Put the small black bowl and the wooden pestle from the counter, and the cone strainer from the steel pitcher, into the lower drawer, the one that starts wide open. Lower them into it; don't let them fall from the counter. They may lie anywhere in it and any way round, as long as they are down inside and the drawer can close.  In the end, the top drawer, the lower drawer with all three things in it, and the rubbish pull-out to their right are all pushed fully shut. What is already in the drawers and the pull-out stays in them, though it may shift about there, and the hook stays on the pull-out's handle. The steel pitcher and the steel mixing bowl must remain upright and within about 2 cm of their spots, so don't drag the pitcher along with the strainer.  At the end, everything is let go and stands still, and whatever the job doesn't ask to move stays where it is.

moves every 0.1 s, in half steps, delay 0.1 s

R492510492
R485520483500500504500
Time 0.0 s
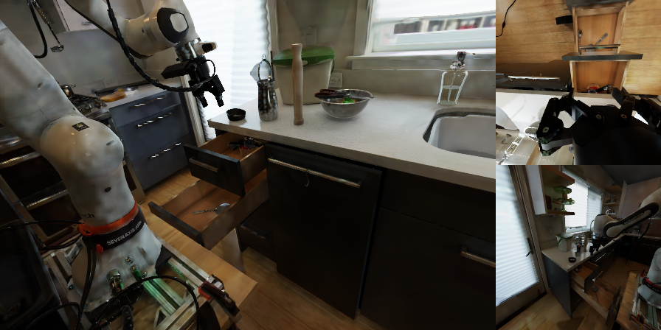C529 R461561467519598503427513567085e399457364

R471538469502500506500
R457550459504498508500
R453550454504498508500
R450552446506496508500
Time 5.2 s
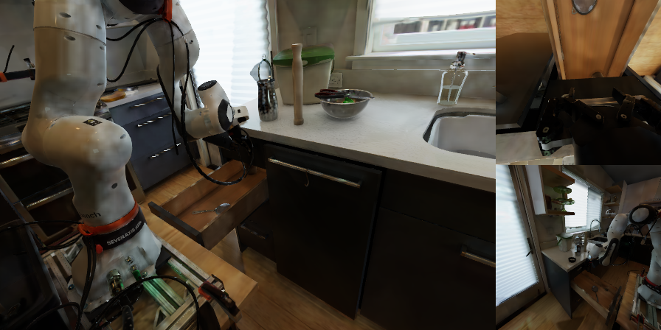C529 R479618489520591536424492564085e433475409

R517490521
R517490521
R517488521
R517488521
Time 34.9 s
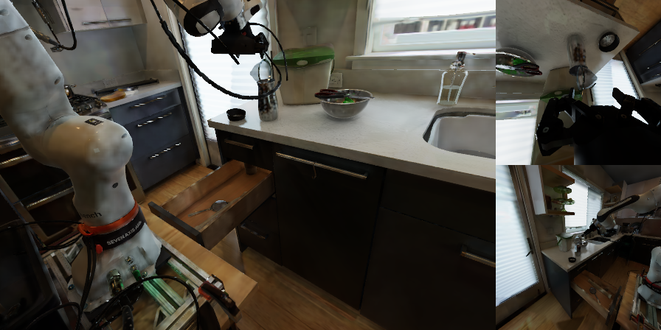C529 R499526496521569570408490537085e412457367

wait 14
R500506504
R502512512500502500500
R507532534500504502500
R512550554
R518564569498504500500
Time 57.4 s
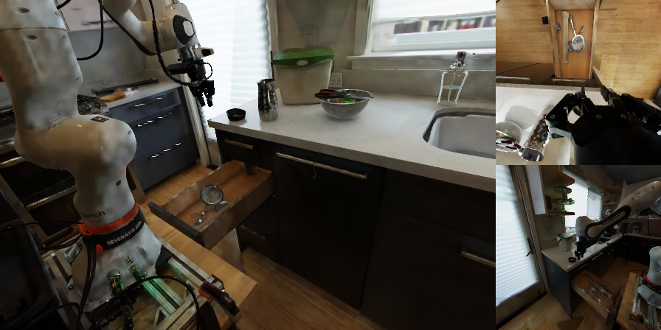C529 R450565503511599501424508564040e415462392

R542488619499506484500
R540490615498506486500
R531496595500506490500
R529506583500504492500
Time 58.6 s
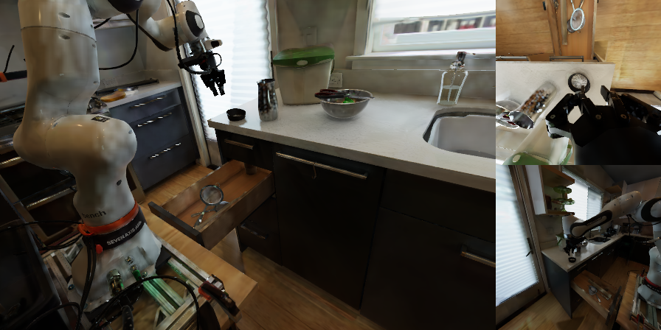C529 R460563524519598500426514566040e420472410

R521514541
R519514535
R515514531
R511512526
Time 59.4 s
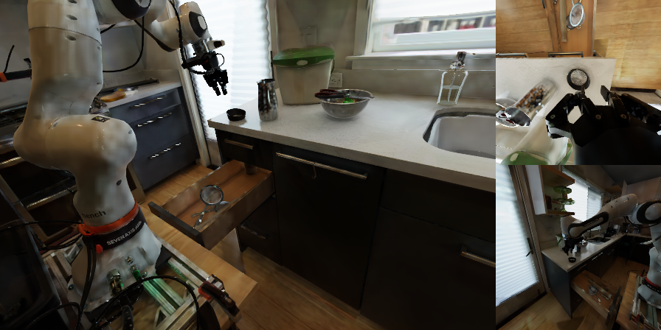C529 R463564529520598500427515566040e422475414

R502504510
R498500504
R498496500
R498496498
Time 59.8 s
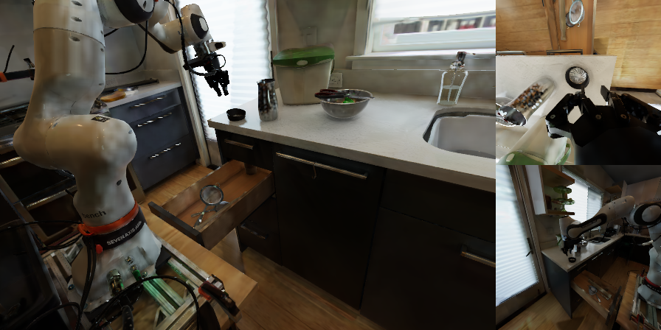C529 R463565530520598499427515566040e422477416

R498496496
R500498496
R500498494
R500498494
R500498496
R498498496
R498500496
R498500496
R498500496
R498500496
R498500496
R498500496
R498502496
R498502496
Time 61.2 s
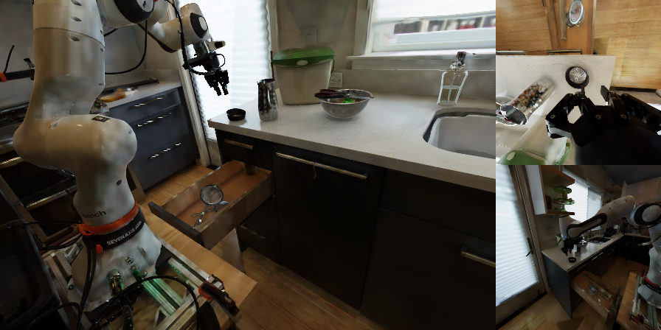C529 R463564530520598500427515566040e422477415

hold
hold
hold
hold
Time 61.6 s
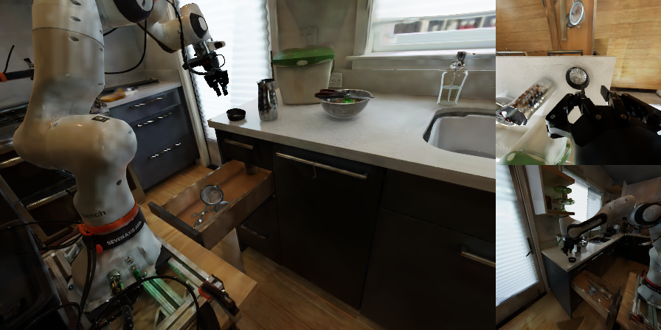C529 R463564530520598499427516566040e422476415

hold
R502508502
R504518502
R510542502
R516564505
R514556510
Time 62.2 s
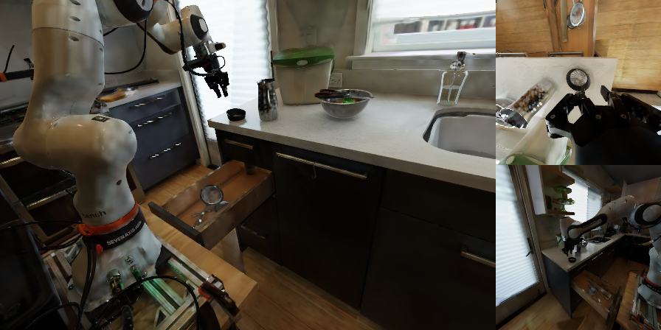C529 R463567528520598498427516566040e422477415

R516560513
R517558517
R515548517
R515546517
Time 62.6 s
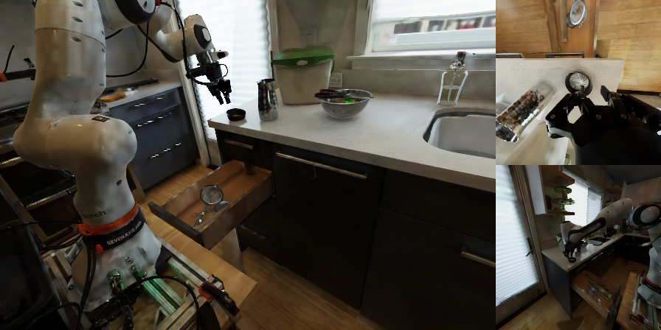C529 R464575527520598498427516566040e423478417

R515542517
R515538517
R513530516
R513528516
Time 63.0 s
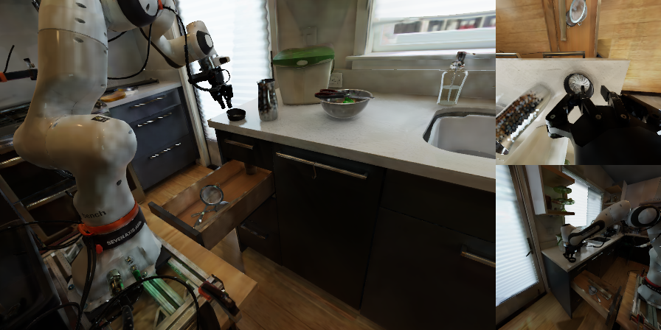C529 R465579527520598498427516566040e423479418

R511526518
R511528518
R513530516
R513526516
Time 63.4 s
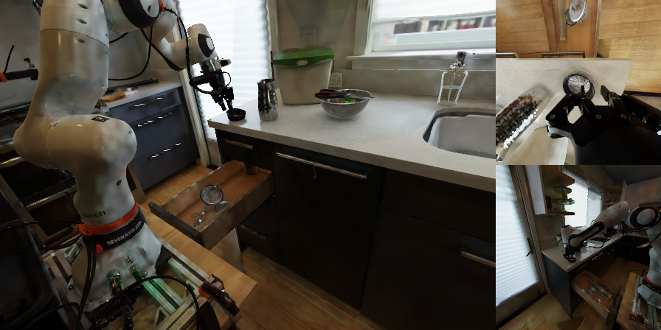C529 R466582528520598498427516566040e424480418

R511524516
R511518516
R509514516
R509512516
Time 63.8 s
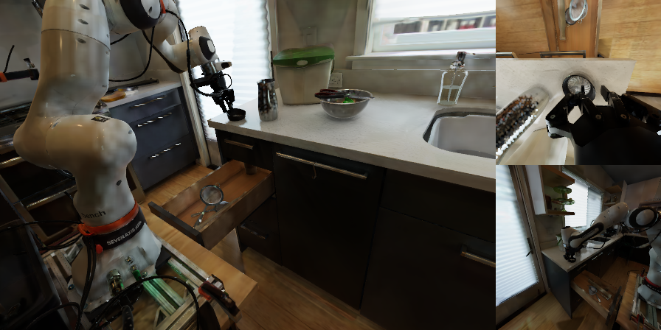C529 R466584527520598498427516566040e424480419

R509510516
R509510516506500498460
R508510514504500498460
R504508510502500498463
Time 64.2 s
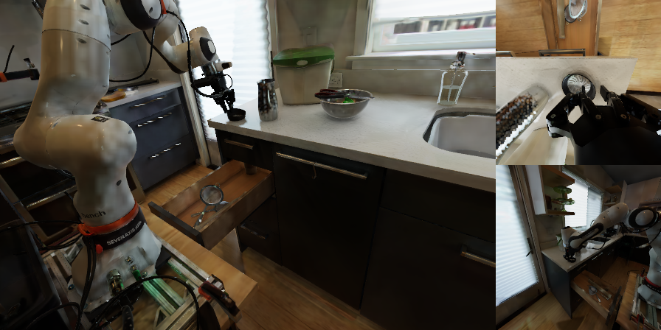C529 R467584529520598499427516566033e424481419

R500504506502500500472
R498500506502500500480
R498496504500500500489
R498496502500500500494
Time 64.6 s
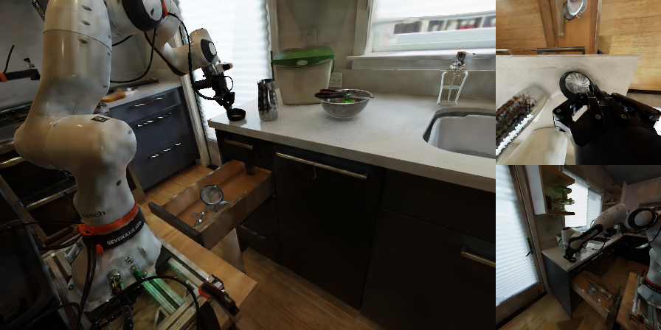C529 R467586529521598500427516566006e425481420

R498496502500500500494
R500496500500500500494
hold
hold
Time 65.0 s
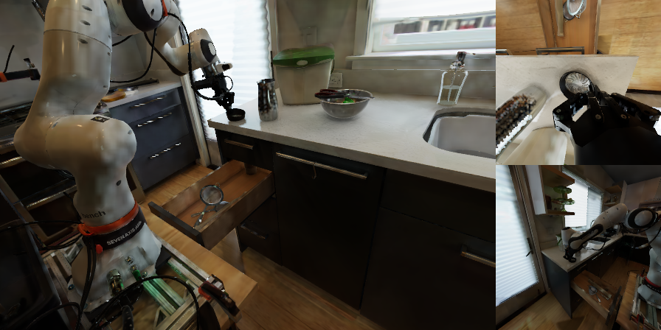C529 R467585530521598500427515566005e425481420

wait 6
R498490498
R498482496
R494458492
R491438484
R481430461
R472430443
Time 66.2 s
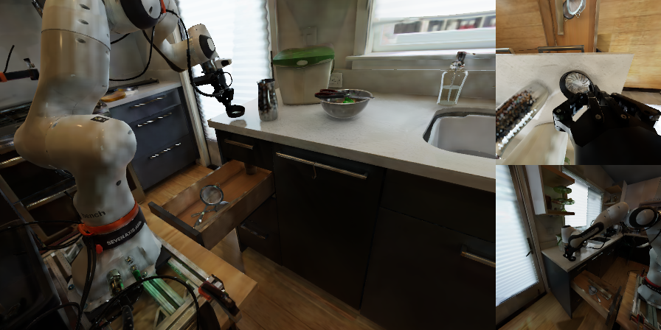C529 R467579530522598502427515567005e424479417

R461452419
R453476396
R450492386
R448500382
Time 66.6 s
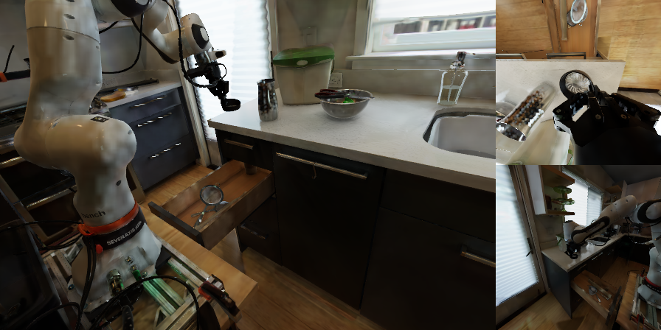C529 R462572521521598500427516566005e421472409

R450502384
R450502386
R452512388
R454520388
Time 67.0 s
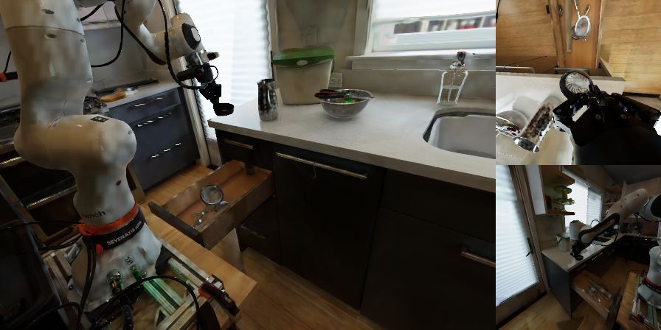C529 R456572509521598499427517566005e418466400

R463522407
R471542419
R478560429
R486556445
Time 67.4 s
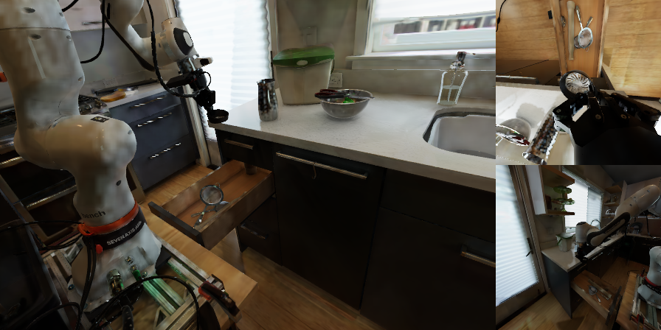C529 R451577496521598499427517566005e415462392

R493568460
R501576470
R505584478
R509596484
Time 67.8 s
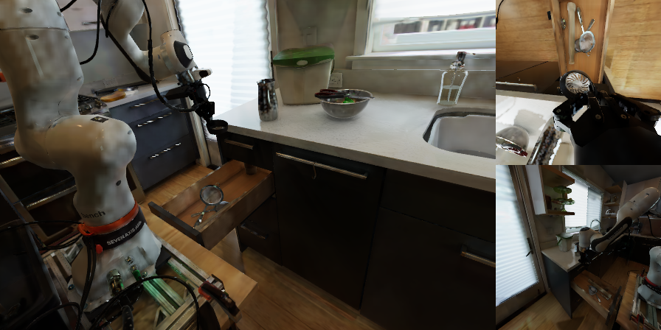C529 R450587492522598499427517566005e415462392

R510604488
R512608490
R512610492
R514610492
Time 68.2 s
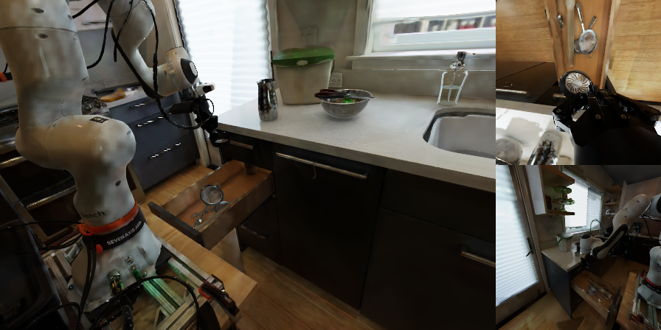C529 R451601490521598499426517566005e418465399

R514608494
R514606494
R512606496
R512606500
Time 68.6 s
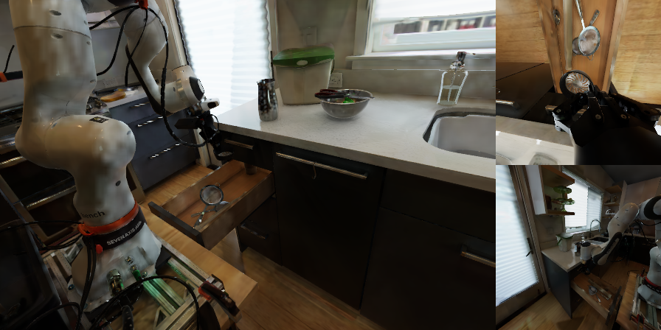C529 R452614489521598499426516566005e421470406

R512606504
R514606510
R514602514
R514578514
